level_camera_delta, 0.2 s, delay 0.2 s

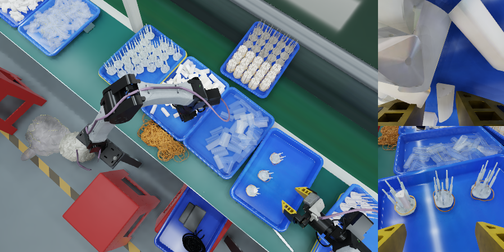R 352 825 -26, -57 43 70, 78 1 63, 62. L -32 924 318, -25 96 13, 43 24 -87, 28. Camera 947, 0 96 26, 100 0 0

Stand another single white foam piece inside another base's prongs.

R500500500500500500501 L501506499499501499501
